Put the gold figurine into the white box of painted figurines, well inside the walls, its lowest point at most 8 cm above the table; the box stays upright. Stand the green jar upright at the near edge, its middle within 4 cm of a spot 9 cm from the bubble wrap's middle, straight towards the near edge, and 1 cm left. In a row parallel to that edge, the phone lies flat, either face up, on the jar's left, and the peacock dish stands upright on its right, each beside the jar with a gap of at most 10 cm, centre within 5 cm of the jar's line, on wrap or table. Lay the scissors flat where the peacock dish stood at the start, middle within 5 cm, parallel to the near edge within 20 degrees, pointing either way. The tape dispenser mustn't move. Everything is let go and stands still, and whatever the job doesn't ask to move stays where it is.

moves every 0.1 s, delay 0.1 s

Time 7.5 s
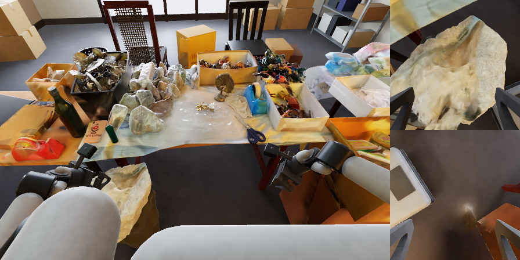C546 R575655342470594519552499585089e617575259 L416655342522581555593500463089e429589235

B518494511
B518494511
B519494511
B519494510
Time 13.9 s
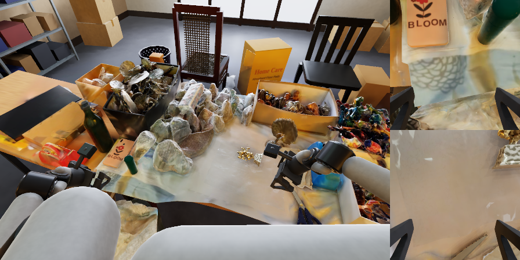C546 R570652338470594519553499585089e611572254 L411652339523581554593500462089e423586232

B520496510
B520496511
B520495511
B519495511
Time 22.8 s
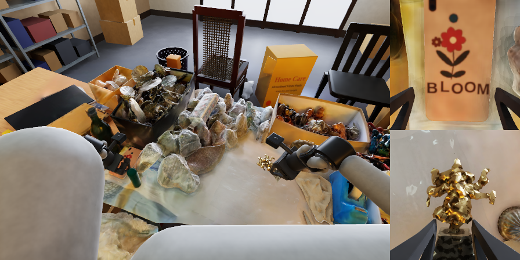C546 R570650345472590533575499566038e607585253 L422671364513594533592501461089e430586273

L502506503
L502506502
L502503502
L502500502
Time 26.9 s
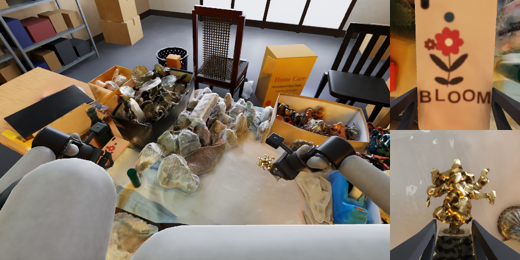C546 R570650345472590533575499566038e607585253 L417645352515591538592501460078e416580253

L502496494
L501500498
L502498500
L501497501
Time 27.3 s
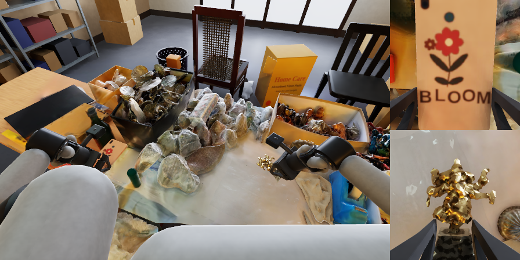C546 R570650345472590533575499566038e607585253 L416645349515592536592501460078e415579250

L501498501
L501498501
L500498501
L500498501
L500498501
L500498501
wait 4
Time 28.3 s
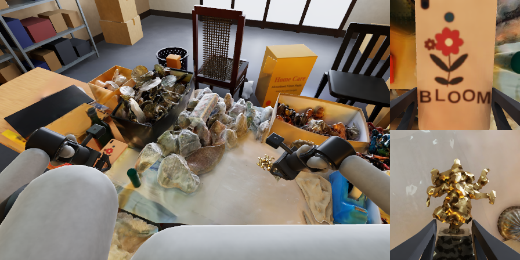C546 R570650345472590533575499566038e608585252 L417644349516592536592500460078e415579250

hold
R510496496500504500490 L511499496501501499490
R520491492500508500490 L522499493501503499490
R528489488501511500490 L532502488500504500490
R527491484500512501490 L533505484499504501490
R525494482499511501490 L533504485499504500490
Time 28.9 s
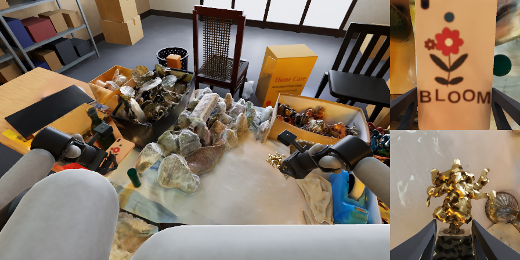C546 R579645343476589538582498557038e608586247 L426642347518591536589500455078e415580248

R525494483499511502490 L533502486500504500490
R526491486500512501490 L534503486500504500490
R526491485500512501490 L537503486500505499490
R512496490500507502490e499500487 L522505489
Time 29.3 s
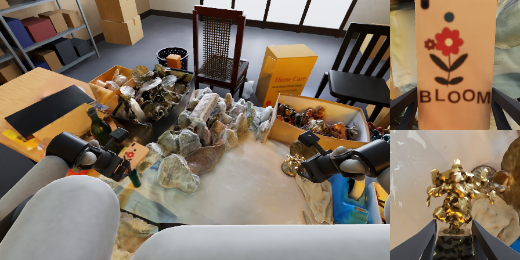C546 R589642338482589541589497545038e607588239 L437642342520591535587501450078e417582245

R515496489500507502490e500498488 L522503490500502500490
R523494487500509502490 L527503488500503501490
R534490487501512499490 L539501486500505500490e502502499
R516497489499507501490 L523503490e499498500
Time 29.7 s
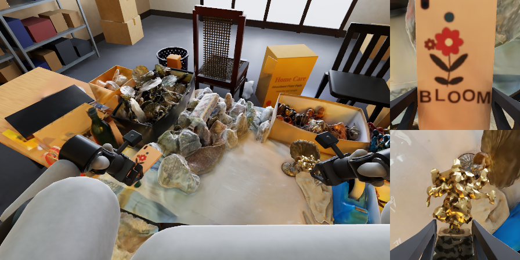C546 R600637333488588545595497531038e606589232 L450641337523591534583500445078e418584244

R514498488499506502490 L521502490500503500490
R522495486500508503490 L524499492501504501490
R531493484500510502490e498497485 L537500487500505500490
R516499488499506502490e502495491 L522501492
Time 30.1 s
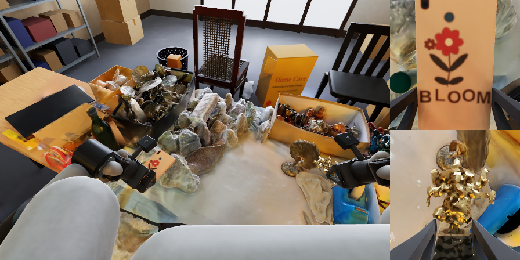C546 R608634329492588547598498521038e604590228 L461642332526592531580498440078e418584244

R519502488499506501490 L520498496502502501490e499498505
R526499486499507500490 L525499493502503501490e495491511
R535496485500508500490 L538499487500506499490
R519500489499505501490 L521497496502503500490
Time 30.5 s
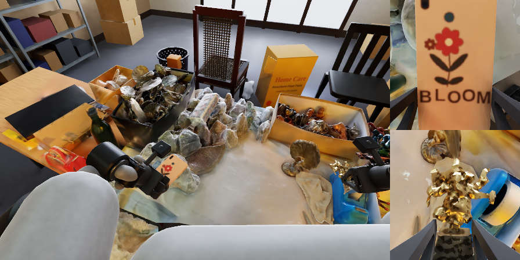C546 R617633324496588547599499512038e604588224 L472642327527592530577498437078e418584247

R519502488499504501490 L520497499502502500490
R524501486499505501490 L527500495502503501490e506503510
R533500483499507501490 L537503488500504500490e510509510
R520501489499504501490 L521500496
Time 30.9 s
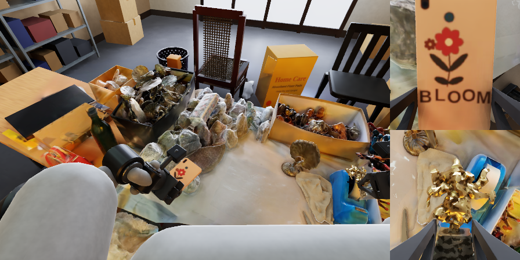C546 R627633318498589546600500504038e603587220 L483642324528592529573499432078e419584250

R520500490500503500490 L521501498502501500490
R525500488500504500490 L527504494501502501490
R535500483499506500490 L538507487499503500490
R521501489499503501490 L522503496
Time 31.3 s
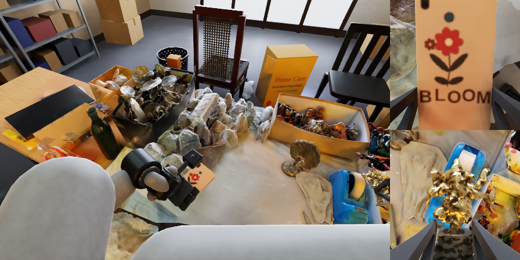C546 R636633313501589545600500498038e604586218 L493643319529592527571498429078e424588253

R520500490500503500490 L521503498502501500490
R524499488500504500490 L526506494
R535499483499506500490 L537509487500502500490
R521500489499503500490 L524504494
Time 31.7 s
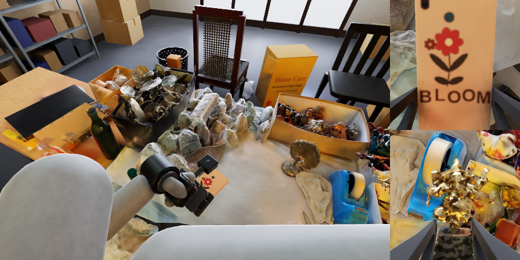C546 R646633308503589545600500492038e604585217 L503644317530592527569499427078e431594254

R521500490500503500490e497503500 L522510494500498500490
R526499488500504500490e497504501 L524517496500495502490
R534499484500506500490 L534521490498494500490e545529483
R531507486499505501490 L527524491498491499490e546528475
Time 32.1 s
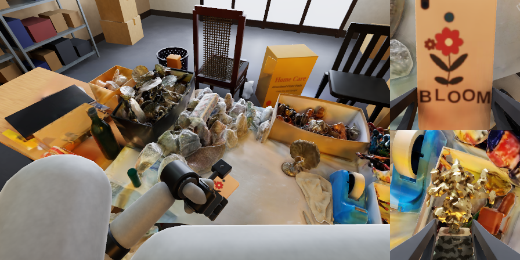C546 R655634303506590542599500487038e604584217 L512649315527592529571501430078e440600253

R529516487497504501490 L519526496498487499490
R523519488496503501490e502504510 L513527496498487500490
R515522494497502501490e499507511 L511525499499488500490
R509521501499501501490 L508522501500489500490
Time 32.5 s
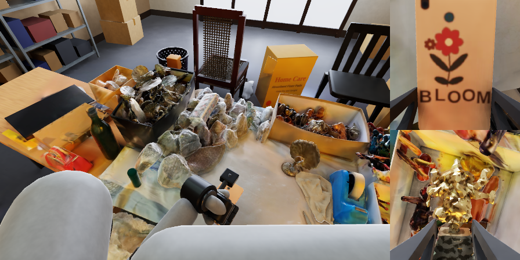C546 R666641296508592537598499481038e605584219 L518659313522593529580500441078e455608244

R505523500498500501490 L507520502500490500490
R507517499498500500490 L506517501500492500490
R507508501 L506510500500495499490e520504487
R505505503 L503509500e516503488
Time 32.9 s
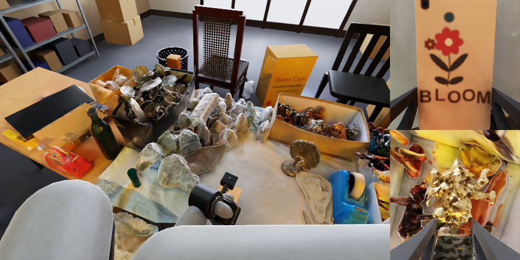C546 R667650296505594535598502481038e605586222 L519666315518593531587500450078e463611240

R504505503e497506506 L505509498
R502507501e496507506 L505509498
R501507501 L504509500
R500508501500500501490 L503509500e510501493
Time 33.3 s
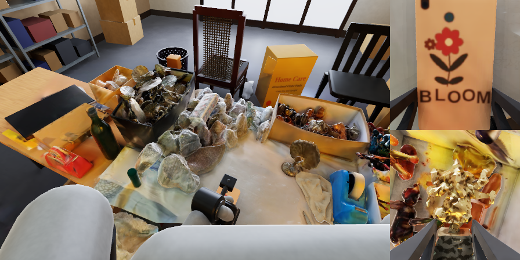C546 R668652296507594534598499481038e605587223 L520669314518593532587500451078e466611237

R501506500 L503508500501499500490e510501493
R501505501 L505508498
R502504501 L506506498
R502502501 L504503500
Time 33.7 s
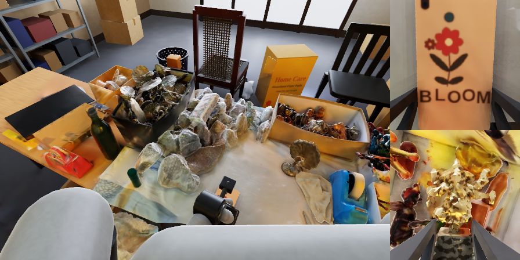C546 R668654296506594534598500482038e605587224 L519672315517593532588501452078e468612236

R502500501 L503501500
R502499501 L503500500
R502499501 L503500500
L503501500
L503500500
L502500499
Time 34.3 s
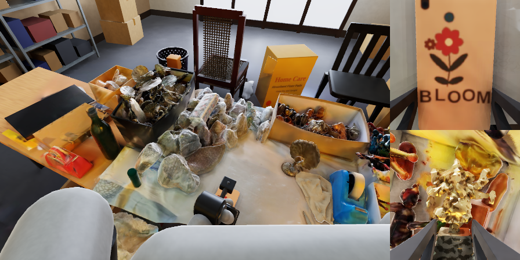C546 R668654296506594534598500481038e605588224 L520672315517593532588501452078e468612236

L502500499
hold
hold
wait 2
R500501499500500500524 L501500500500500500514
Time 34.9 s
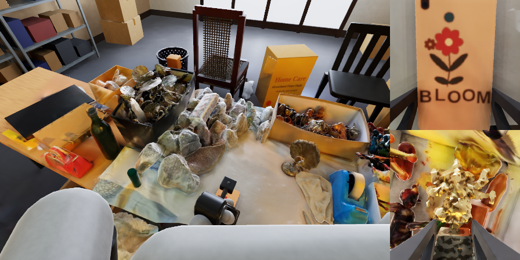C546 R668654297506594534598500481038e605588224 L520673315517593533588501452078e468612236

R500500500500500500524 L501500500500500500513
R500501499500501500523 L501500499500500500512
R500501499499501500506
hold
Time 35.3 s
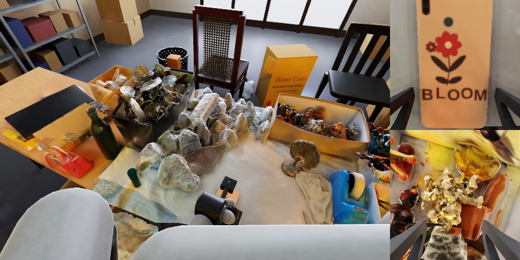C546 R669654297507593535598500481060e605588224 L520672315517593533588500452089e469612236

hold
R499501499
R499488499 L499486500502503498500
R499475499 L498472501504505497500
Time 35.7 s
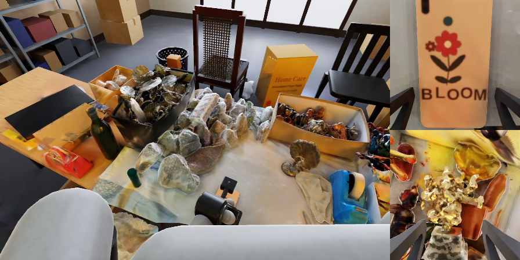C546 R668654296507594534598500480060e605587224 L521672315518593533588500452089e467611236

R497458504 L496462502505511496500
R491452506502499500500 L495463501503517497500
R477467510503500501500 L492467503503517498500
R467485512504501501500 L491473504502515499500e464487522
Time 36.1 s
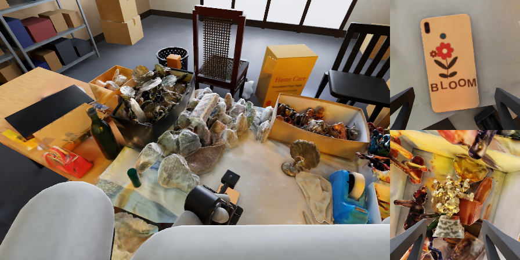C546 R668638298509593536598498479060e605585222 L520658315529589535579499439089e457609239

R464497512504501502500 L493479501501513500500
R468500512504503501500 L487480504502512499500
R467501516505503501500e479523504 L481480506502512498500
R465503518506502501500 L477481508503512499500
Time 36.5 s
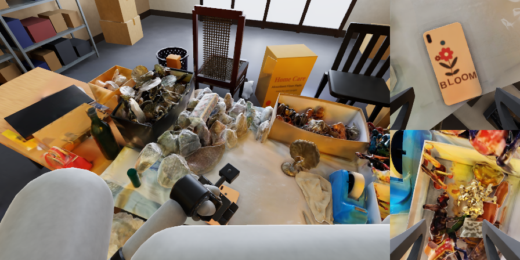C546 R655636302510591539597499477060e600590220 L517649315537588531567498426089e444603246

R468502515505502501500 L471488510503507499500e459471511
R468502515505502500500 L466495510502504498500e461471503
R467502516505502500500 L459500511502502500500
R466503515505503501500 L462499509502502499500
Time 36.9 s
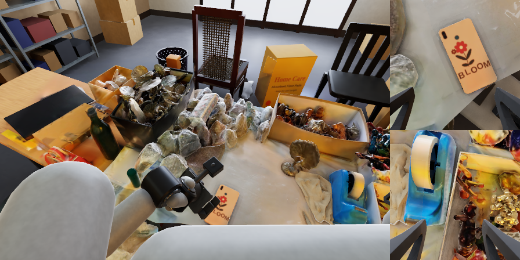C546 R642637309511589545597501475060e592598222 L506645320542585531560499420089e428593249

R468502515505503500500 L465501506501502498500
R468501515505503500500 L464503506501501498500
R468503516506503500500 L465503505
R468504516507503500500 L465504504499501498500e476462503
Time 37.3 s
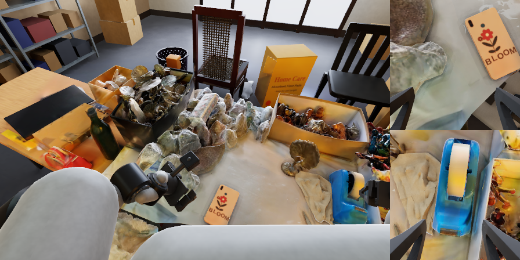C546 R629639314513586550596503471060e581605225 L491645325544583534560501420089e417582247

R468504517507503500500e474511502 L465503505500502498500e476458507
R471505518508503499500e475509499 L458505507501501500500
R470508519509502499500 L459501512
R471511517509503499500 L464505504499501498500
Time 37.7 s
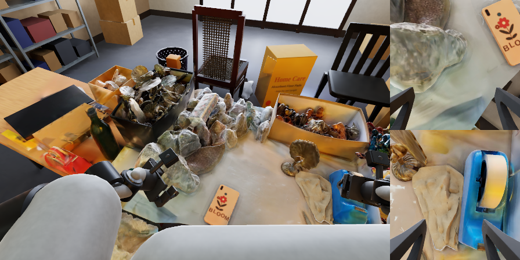C546 R617641322516580558595504468060e571609226 L477645329548580535559501419089e410568249

R475512516510503498500 L464506504499501498500e490465510
R478512518512503498500 L462504507501501499500e492465512
R479515516511503498500 L462502507501501499500
R481517514510504498500 L462498511
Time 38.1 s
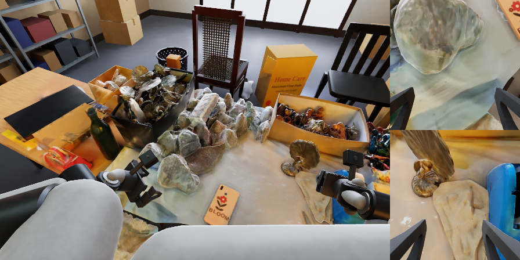C546 R606645330520569569594506466060e560612225 L464648330551579535558498419089e406557251

R483516515510503498500 L462500510501501499500
R484516515511503497500e489500497 L463500510501501498500
R485515514510503497500 L466500510501501498500
R487514511508503498500 L472501507
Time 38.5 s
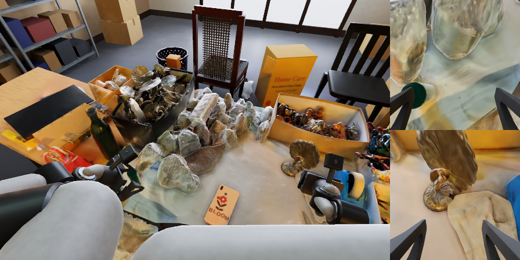C546 R600650337525558577593508464060e555612224 L451647334553577536558499418089e405551254

R491510510507502498500 L479500506501501498500
R492508509506502499500 L484499505
R493506507505501499500 L486499505
R494504506504501499500 L490499504
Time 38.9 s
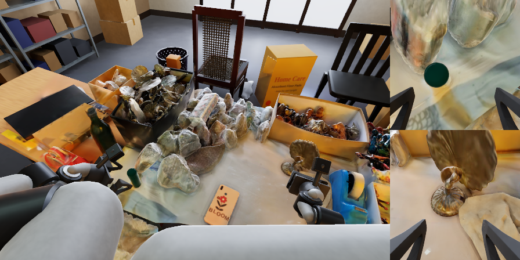C546 R595656341529549582592509462060e551612225 L440648337554576537557499418089e405551253

R496502507504501499500e487501507 L492499504501500499500
R496502507504501499500e485501508 L493499503
R494502507504501500500 L493499502
R494502506504500500500 L493499503500501499500
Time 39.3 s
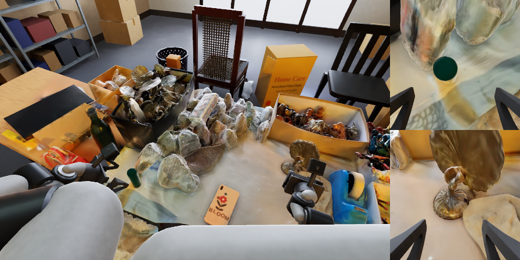C546 R593658343531545584592509461060e547613227 L437648338554575537558499418089e405552253

R494502506504500500500 L493499503
R497501504 L495499503
R498500504 L498498502
R500498503 L499498502
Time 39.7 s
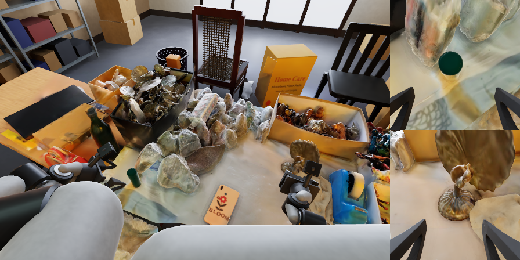C546 R592659344531542585592510461060e546613228 L435648338555575537558498418089e405553253

R500498502 L500498501
L499498501
L500498502
L500498502
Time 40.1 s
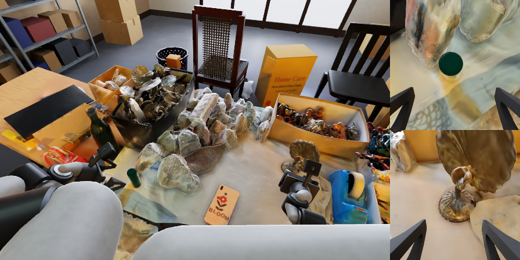C546 R592659345532542585592510461060e546613229 L435648339555575537557498418089e405553253

L499498501
hold
hold
R504503508500500500477
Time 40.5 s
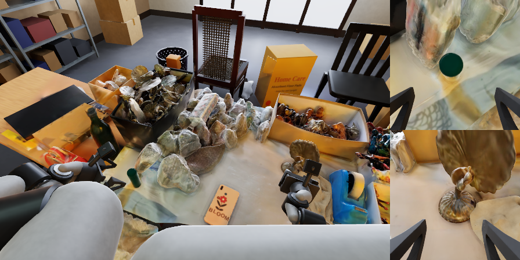C546 R592659345532542585591510461060e546613229 L435648339555575537557499418089e406554253

R509506516500500500477
R511506522501500500487
R508501515e509501514 Le500501500
R506502514
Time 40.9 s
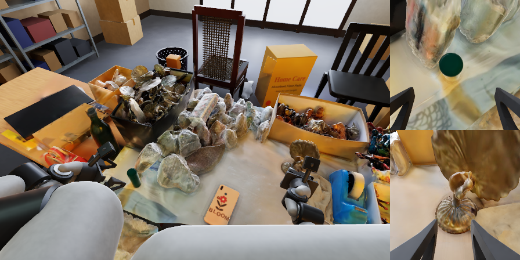C546 R594661350532541585591510461036e548613235 L435648339555575537557499418089e406554253

R505502508
R506505511 L501502498
R507505512
R507505513
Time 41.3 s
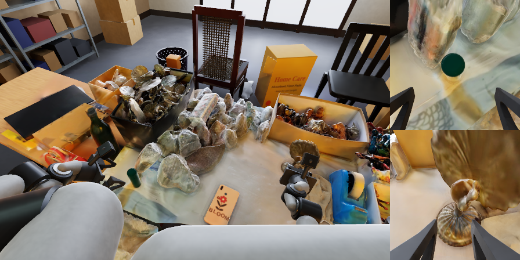C546 R595663355531541585592511461037e550614239 L435648339555575537557499418089e405554252

R505503511e498499514
R505503508e496499512
R503503507
R502503507
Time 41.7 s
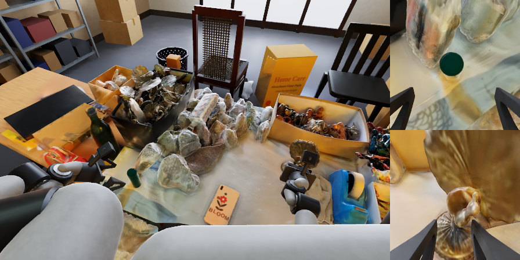C546 R597665358532541585591511461037e550613244 L435648339555575537557499418089e405554252

R504503507
R504503507
R503501504
R502500502
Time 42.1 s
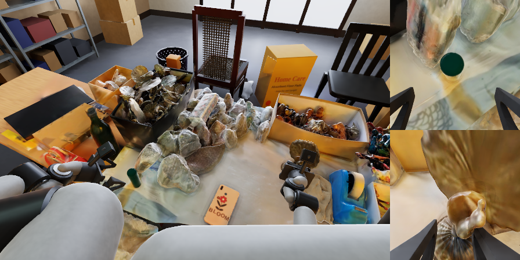C546 R598666361532541585591511461037e551613247 L435648339555575537557499418089e405554252

hold
hold
hold
hold
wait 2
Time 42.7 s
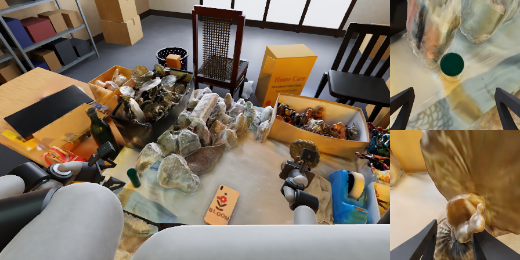C546 R598666361532541585591511461037e551613248 L435648339555575537557499418089e405554252

hold
R500500500500500500463
R500500499500500500463
R500500500500500500476
R500502498499500500486
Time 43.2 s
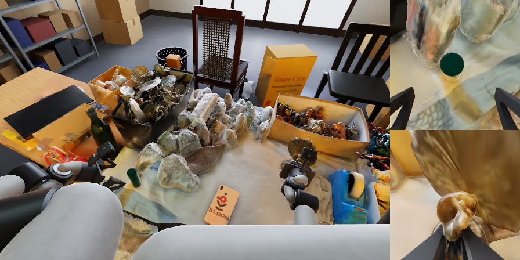C546 R598665362531540586592511461014e551613248 L435648339555575537557499418089e405554252

R501500499499500500486
R501501499499500500486
R500501505499502500490
R500499511500503500490
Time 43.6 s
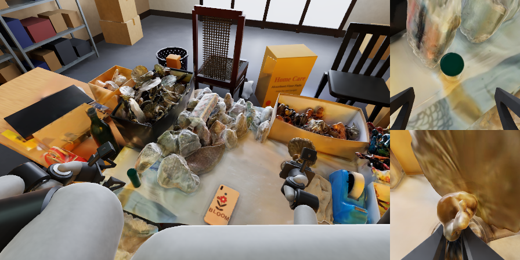C546 R598665362531541586592511461014e551613249 L435648339555575537557499418089e405554252

R500492512500503500490
R500485509500503500490
R500486506e500500502 Le500501500
R500475506
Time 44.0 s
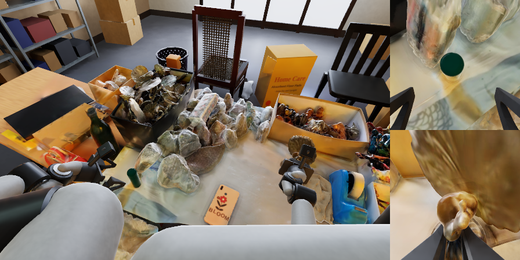C546 R599664364535543583590510457014e550613251 L435648339555575537557499418089e405554252

R499466505
R500471505
R500487502
R498499500
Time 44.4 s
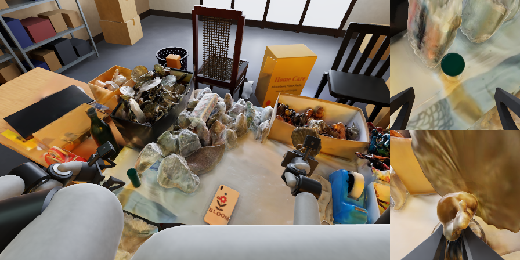C546 R599654366536541584590510457014e550613250 L434648339555575537557499418089e405554252

R498499501
R498498502
R498497502
R499498502
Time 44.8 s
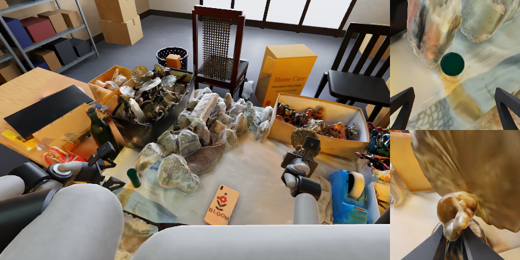C546 R599655365535542584590510457014e550613250 L434648339555575537557499418089e405554252

R500498501
R500498501
R500498501
R500498501
R500498501
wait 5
R497500494500496501490
R494500487500493501490
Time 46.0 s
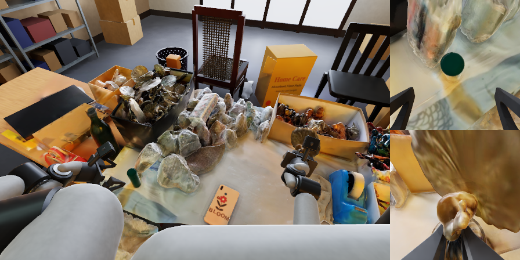C546 R599655366535541584590511457014e550613250 L435648339555575537557499418089e405554252

R490502475499487501490
R485509465497483502490
R484509460498482502490
R485508460498482502490
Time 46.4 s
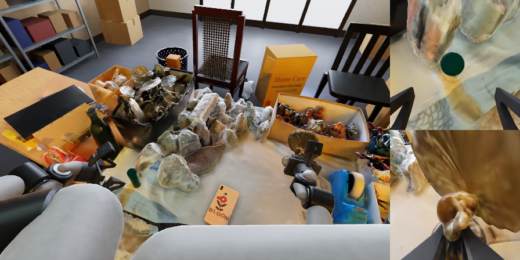C546 R594653358518541589596513475014e554613238 L434648339555575537557499418089e405554252

R492507472498488501490
R492505473498488501490
R487501470500484502490
R492502474500488501490
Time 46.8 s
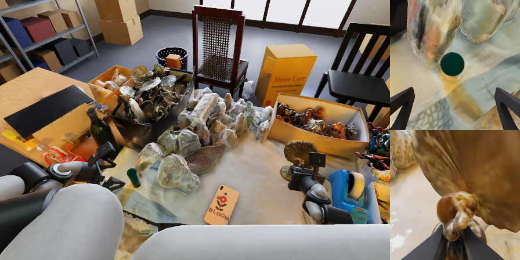C546 R589653347498542591599515495014e558612225 L434648339555575537557499418089e405554252

R492509470498489501490
R485503468499485503490
R491500475500488501490
R493505472499488500490
